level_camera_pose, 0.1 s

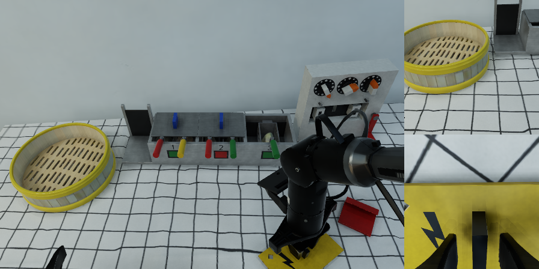R 157 543 242, 9 98 -16, 83 1 55, 29. L -273 399 170, 1 27 96, 100 2 -2, 100. Camera 564, -4 70 71, 100 5 0
R539636310509598484583501555029 L432600292501527596600502498100

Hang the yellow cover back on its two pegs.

R539636310509598484583501556030
